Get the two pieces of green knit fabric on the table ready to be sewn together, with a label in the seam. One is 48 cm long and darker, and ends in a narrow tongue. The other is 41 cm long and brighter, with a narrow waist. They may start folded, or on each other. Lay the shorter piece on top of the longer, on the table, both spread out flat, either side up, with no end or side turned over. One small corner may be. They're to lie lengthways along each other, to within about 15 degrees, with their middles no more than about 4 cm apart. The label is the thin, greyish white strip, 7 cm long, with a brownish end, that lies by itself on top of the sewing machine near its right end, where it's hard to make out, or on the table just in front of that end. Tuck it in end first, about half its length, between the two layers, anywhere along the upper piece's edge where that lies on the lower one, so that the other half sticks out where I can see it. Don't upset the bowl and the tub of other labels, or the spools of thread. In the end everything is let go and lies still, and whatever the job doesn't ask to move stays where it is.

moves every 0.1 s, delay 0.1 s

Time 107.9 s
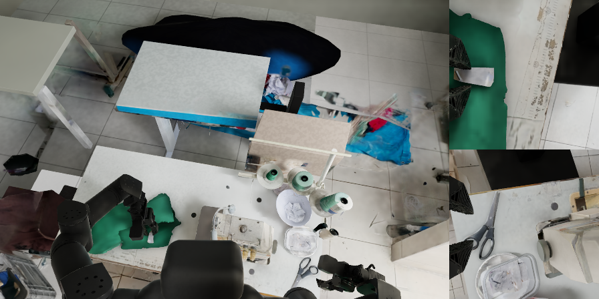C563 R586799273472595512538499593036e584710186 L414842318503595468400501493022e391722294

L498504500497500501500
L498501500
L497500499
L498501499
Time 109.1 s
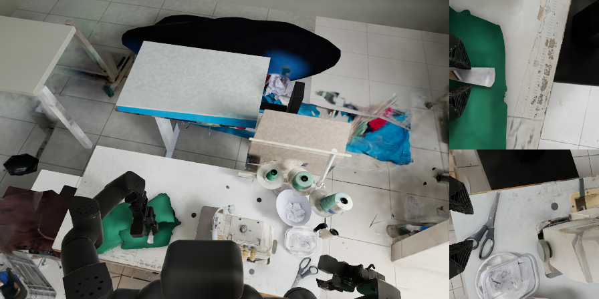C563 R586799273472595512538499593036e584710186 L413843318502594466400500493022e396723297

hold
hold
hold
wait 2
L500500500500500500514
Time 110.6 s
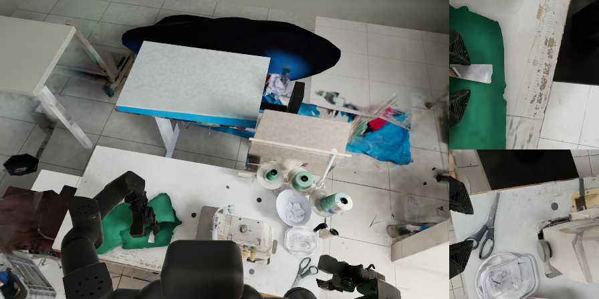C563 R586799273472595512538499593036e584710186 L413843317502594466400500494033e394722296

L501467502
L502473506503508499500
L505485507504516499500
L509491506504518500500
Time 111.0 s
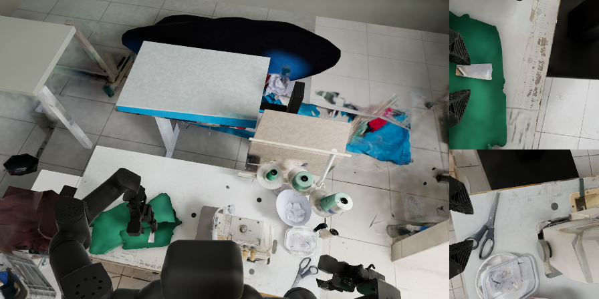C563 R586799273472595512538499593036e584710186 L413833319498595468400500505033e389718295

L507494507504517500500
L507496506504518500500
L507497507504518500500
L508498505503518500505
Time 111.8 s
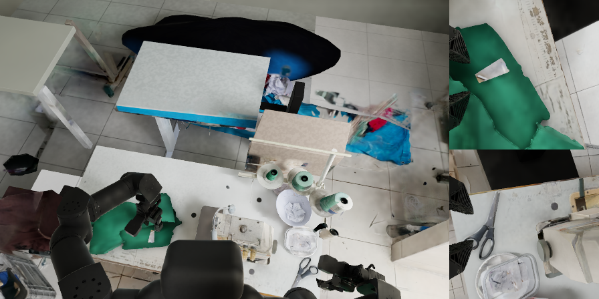C563 R586799273472595512538499593036e584710186 L417831324483597485416494553038e390715299

L508498505503518500500
L507498505503518500500
L507498506504518500500
L507498505504518500500
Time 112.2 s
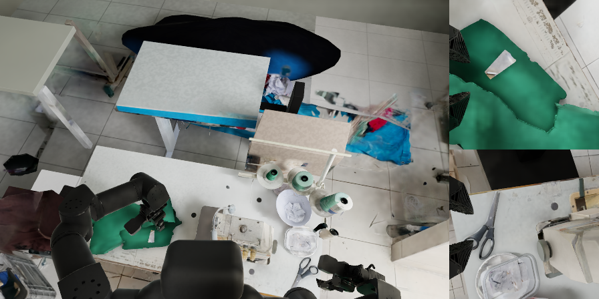C563 R586799273472595512538499593036e584710186 L419831327481598493430491571039e391714300

L506498505504518500500
L506499505504517500505
L506499505504517501505e501489507
L504499502502510501500e502491506
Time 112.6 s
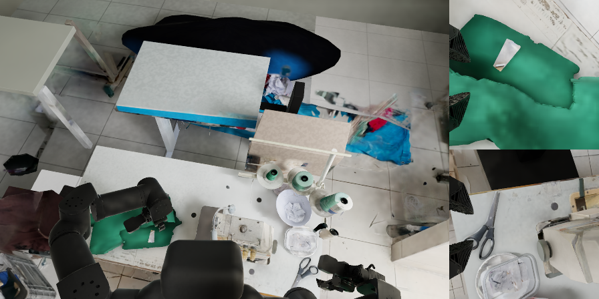C563 R586799273472595512538499593036e584710186 L422831330480598505453485587042e391712301

L503498504502510501500
L504498506503514500500
L505499502502511500500
L504499502502511500500
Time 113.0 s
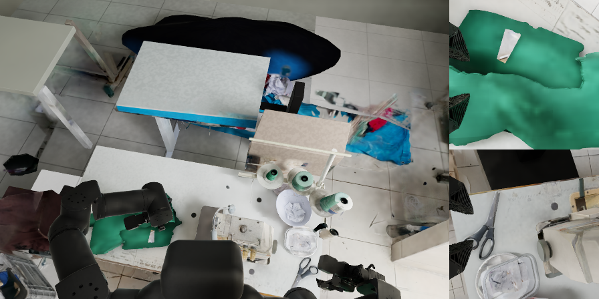C563 R586799273472595512538499593036e584710186 L423830331480597511465483592043e391709303

L505499505503514500500
L504499502502511500500
L501499500501504500500
hold
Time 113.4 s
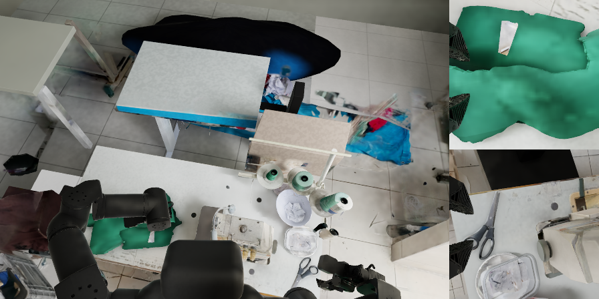C563 R586799273472595512538499593036e584710186 L425830333482597517480480596043e391707303

hold
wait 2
L500510502
L500519503
L498516499
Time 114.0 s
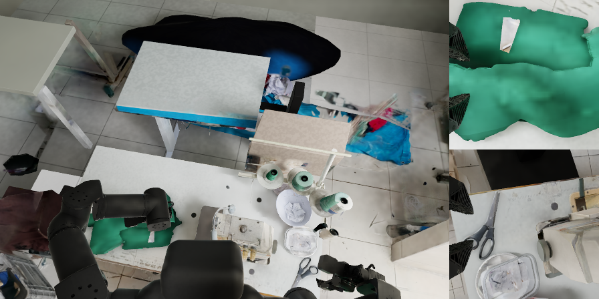C563 R586799273472595512538499593036e584710186 L425833334483597518480479596043e392708304

L497514498
L498515501
L498515499
L498512499
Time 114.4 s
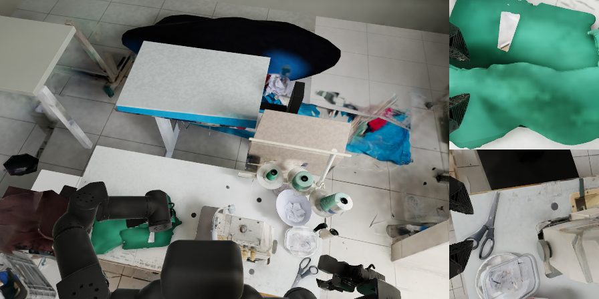C563 R586799273472595512538499593036e584710186 L425838334483597517480479596043e394711304

L499510499
L499509498
L499509497
L499508497
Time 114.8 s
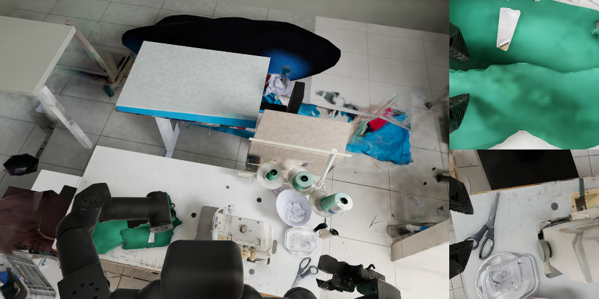C563 R586799273472595512538499593036e584710186 L425841335482597518480479596044e396713303

L499505496499501500484
L499502496499501500484
L499500495499500500471
L500500493499500500478
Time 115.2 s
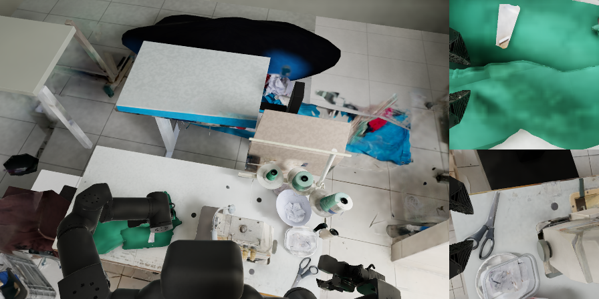C563 R586799273472595512538499593036e584710186 L424841336482597518480478596031e396713303

L500500493499500500473
L500500494498500500477
L499501496499500500477
L499501497499500501477
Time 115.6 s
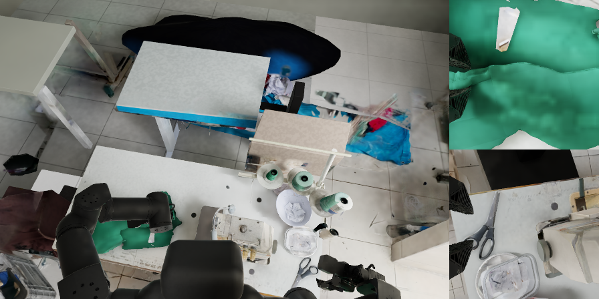C563 R586799273472595512538499593036e584710186 L424841335483597518480479596024e396713303

L499501496
L500502496
L500502497
L500501497
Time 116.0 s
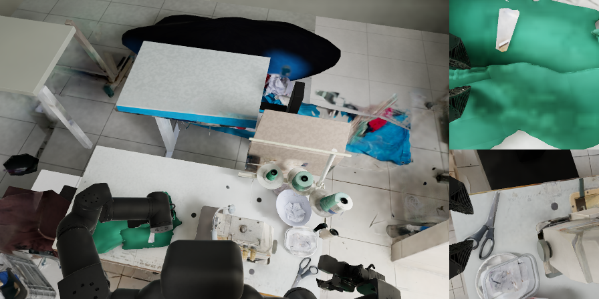C563 R586799273472595512538499593036e584710186 L424841335482597518480479596023e396713304

L500501498
L500501498
L500501498
L500501498
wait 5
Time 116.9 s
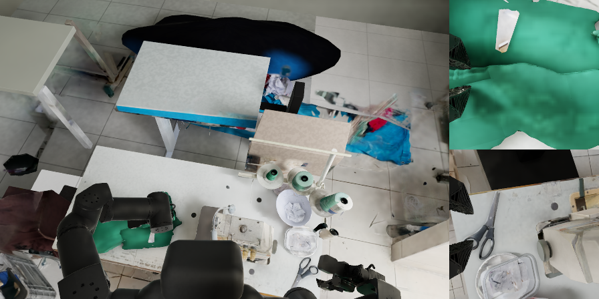C563 R586799273472595512538499593036e584710186 L424841334482597517481479596023e396713304

L500491499
L500482499
L500478501
L502478504502502499490
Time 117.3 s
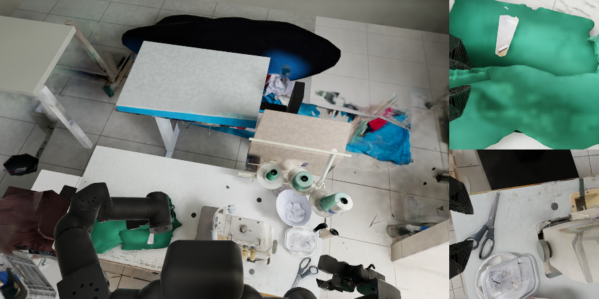C563 R586799273472595512538499593036e584710186 L424837332481597515480481596018e393710303

L502484498502507499482
L501488493502511499483
L499493488501512500483
L499496488501512500490
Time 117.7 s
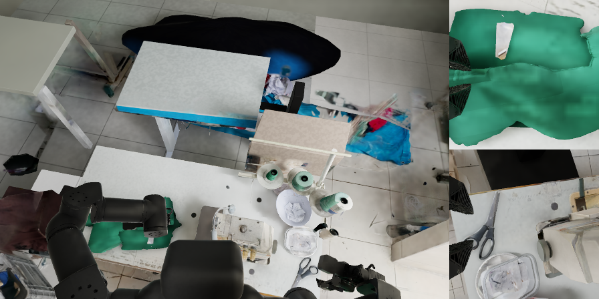C563 R586799273472595512538499593036e584710186 L424833328484597518491480598018e390707303

L500497495501508500490
L500499496501505500490
L501501498502505499490
L501502495501505499490
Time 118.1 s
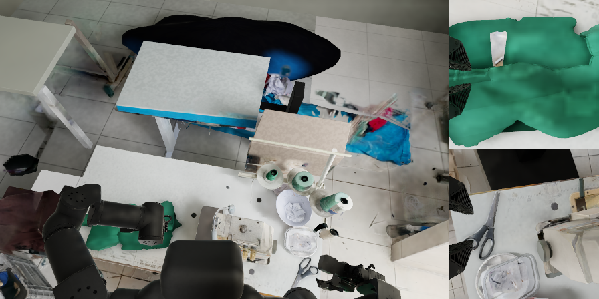C563 R586799273472595512538499593036e584710186 L424833323487597520502480598018e388706302

hold
L501500501501503500490
L501501501501503500490
L501501499501504500490
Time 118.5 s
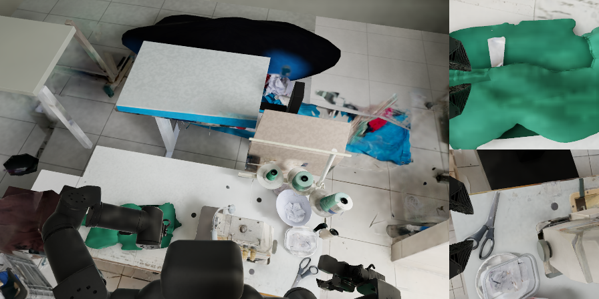C563 R586799273472595512538499593036e584710186 L424835321487597520506481598014e388706302

L502501499502504500487
L502501499501503500491
L502500501501502499491
L502499503501501499491
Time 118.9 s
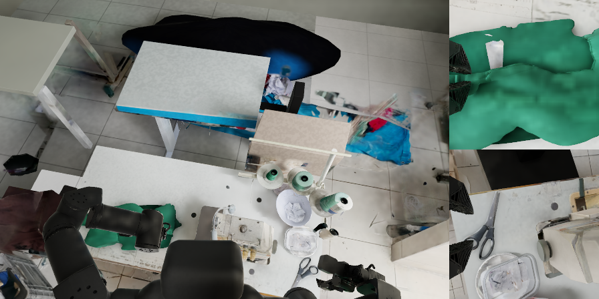C563 R586799273472595512538499593036e584710186 L424835319488597521510480598010e388707302

L501498505
L502498506
L502498506
L501498506
L501498506
